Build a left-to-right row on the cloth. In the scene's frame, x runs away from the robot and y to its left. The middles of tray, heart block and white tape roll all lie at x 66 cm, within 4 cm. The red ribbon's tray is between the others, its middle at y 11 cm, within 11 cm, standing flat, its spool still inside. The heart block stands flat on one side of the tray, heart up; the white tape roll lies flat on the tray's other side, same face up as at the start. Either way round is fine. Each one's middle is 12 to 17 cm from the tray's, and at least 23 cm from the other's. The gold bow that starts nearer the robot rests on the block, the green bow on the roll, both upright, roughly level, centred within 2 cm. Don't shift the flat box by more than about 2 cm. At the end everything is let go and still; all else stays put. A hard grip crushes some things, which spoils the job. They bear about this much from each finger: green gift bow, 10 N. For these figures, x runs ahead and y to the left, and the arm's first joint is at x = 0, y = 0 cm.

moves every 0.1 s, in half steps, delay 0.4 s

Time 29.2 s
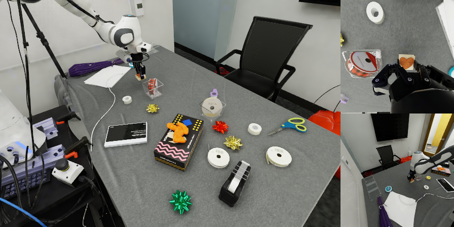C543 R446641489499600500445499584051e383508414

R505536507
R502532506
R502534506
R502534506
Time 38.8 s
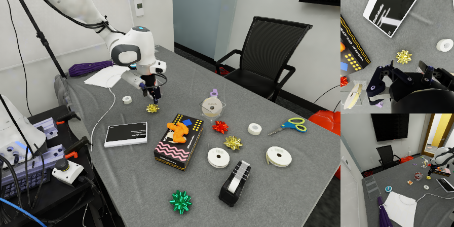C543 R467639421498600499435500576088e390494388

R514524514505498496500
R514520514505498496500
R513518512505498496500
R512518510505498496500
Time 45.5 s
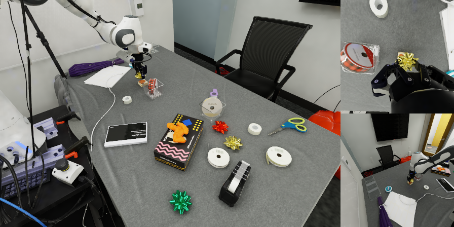C543 R446641490498600502435497576057e384509413

R507522502496502495490
R507520502496502495490
R507518502496502495490
R509514501496502495490
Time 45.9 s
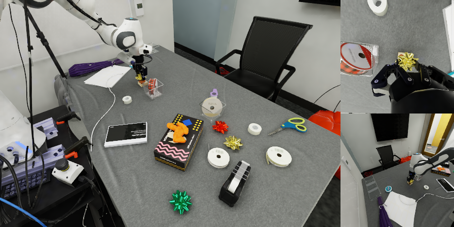C543 R446644490498600502435497576057e385511414

R509510501496502495490
R509506501496502495490
R507504502496502495490
R507504502496502495490
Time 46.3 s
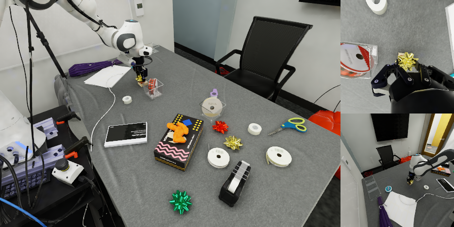C543 R446646490498600502435497576057e386512415

R505504502
R504504500
R502504499
hold
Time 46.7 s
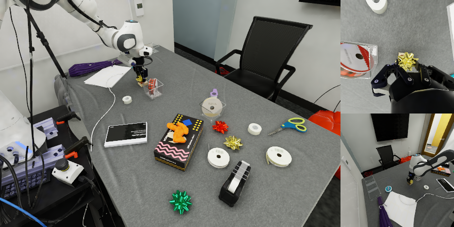C543 R447646491499600501435499576057e386512415

hold
hold
hold
hold
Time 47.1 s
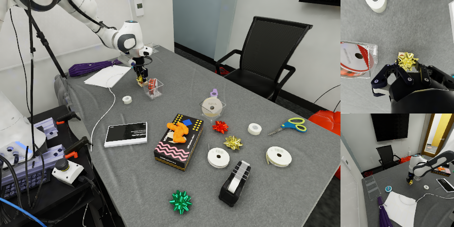C543 R447647491500600500435500576057e386513415

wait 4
R499498498500500500524
R499498498500500500524
R499498498500500500524
R500496500500500500517
R500496500500500500509
hold
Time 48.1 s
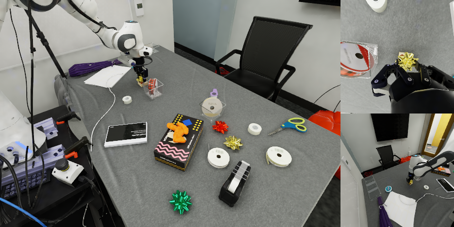C543 R447647491500600500436500576063e386513415

R500476500
R500454500
R495428493
R490408485
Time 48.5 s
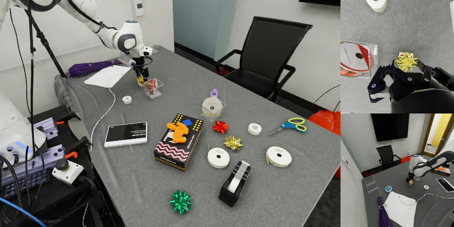C543 R447646491500600500436500576081e385512415

R475418452
R462436423
R454460406
R447476394
R446484392
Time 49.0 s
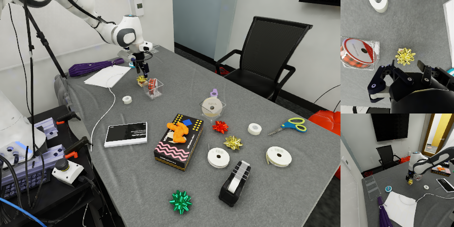C543 R449637492502600502436500577081e384508413

R447486390
R448488387503494501500
R448488387503494501500
R448488391503494501500
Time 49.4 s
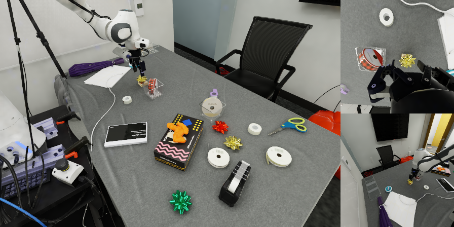C543 R444632481501600499437501578081e380499407

R449490395503494501500
R451490405503494501500
R457490416504494500500
R464492428504494499500
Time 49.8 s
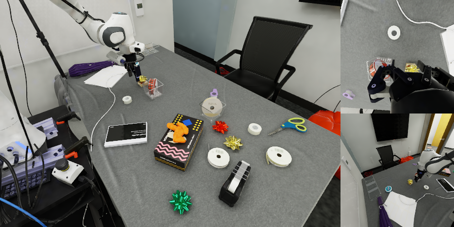C543 R439633467500600499436501577081e377492401

R468494439
R473494451
R479494463
R483494468
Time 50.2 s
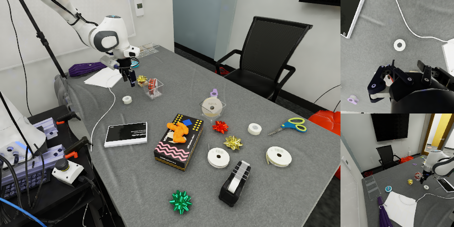C543 R434633455500600499435501576081e374488396

R487496471
R489498470
R489500472
R490502474
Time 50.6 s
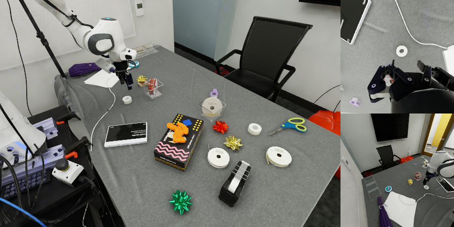C543 R431633450500600499435501576081e373486393

R492502479
R494500483
R495498487
R496496489
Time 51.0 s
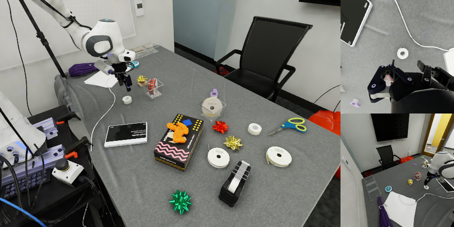C543 R430634448500600499435501576081e372485392

R498496488
R498496488
R496494491
R496494495
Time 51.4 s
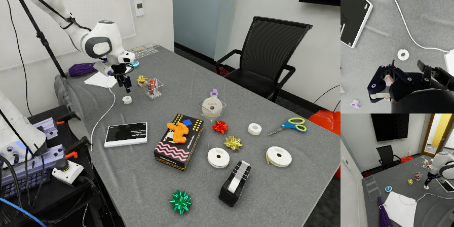C543 R429635447500600499435501576081e373485392

R494494500
R495496504
R495500504
hold
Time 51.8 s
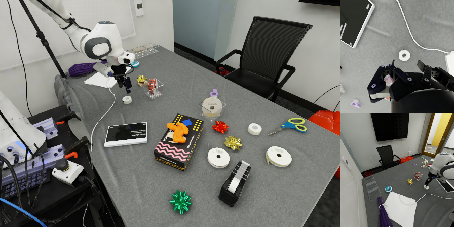C543 R430635445501600499434501575081e372485391

hold
hold
hold
hold
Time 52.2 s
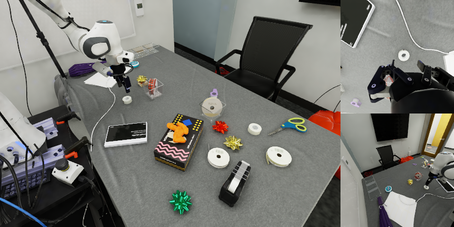C543 R429634446501600500434500575081e372484391

hold
hold
hold
hold
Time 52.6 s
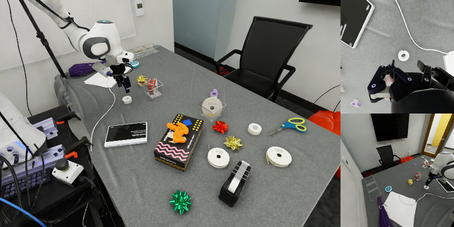C543 R429634446500600500434500575081e372484391

hold
R501520502
R501538502
R501558502
R501568502
R503564501
R505556502
R507544506
R510536509
R511524511
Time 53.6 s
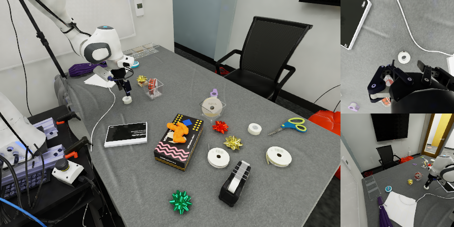C543 R428642445500600500434500575080e375487394

R511522511
R511520511
R510520509
R508520510
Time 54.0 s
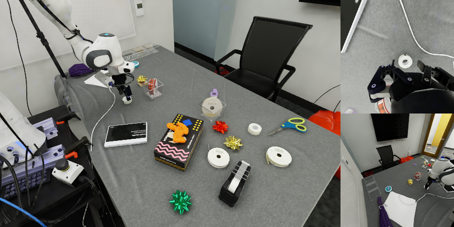C543 R428647444500600500434500575080e378490397

R508520510
R508518510
R510516509
R509512507
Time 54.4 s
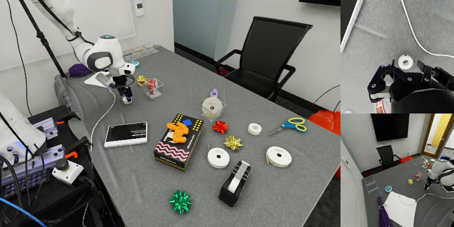C543 R428649445500600500434500575080e379492398

R509510507
R509508507
R508506510
R508506510
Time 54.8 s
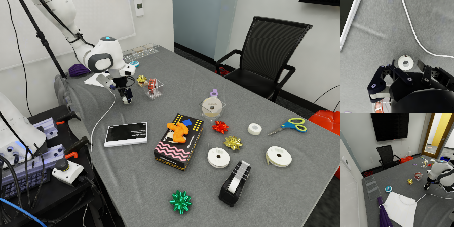C543 R428651445500600500434500575080e380493399

R507506508
R507506506
R504504505
hold
hold
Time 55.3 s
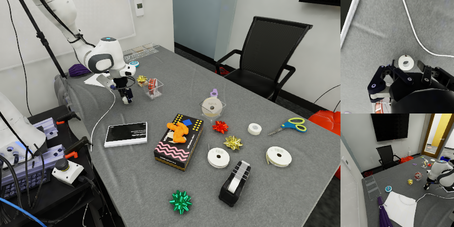C543 R428651445501600500434500575080e381493399

hold
R499498496
R499498496
R497498497
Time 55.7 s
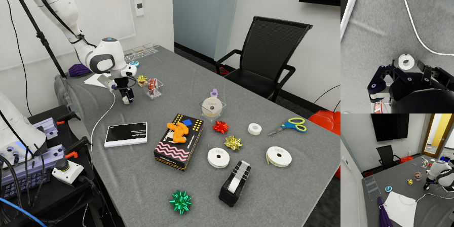C543 R429652446501600500434500575080e381494400

R497498497
R497498497
R497498497
R497498497
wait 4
R500496500500500500460
R500496500500500500460
R500496500500500500460
R500496500500500500460
R500496500500500500460
